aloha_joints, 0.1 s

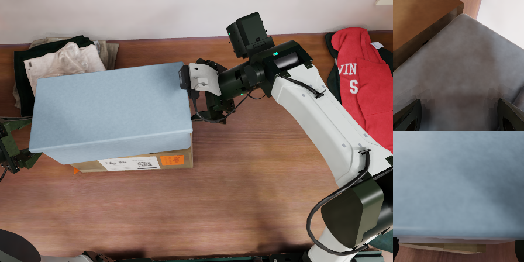R joints 22 110 103 -57 -45 -65, 366 31 255, 2 78 -63, 99 9 14, 85. L joints 46 98 81 -75 60 -29, 313 374 238, 63 -60 -49, 66 8 75, 65. Camera 71 20 798, 38 1 -93, -4 -100 -2
[0.811, 1.714, 1.416, -1.308, 1.051, -0.498, 0.76, 0.386, 1.912, 1.798, -0.995, -0.784, -1.141, 1.00]

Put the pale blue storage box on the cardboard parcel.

[0.828, 1.760, 1.441, -1.335, 1.077, -0.427, 0.76, 0.377, 1.889, 1.745, -0.993, -0.811, -1.162, 1.00]
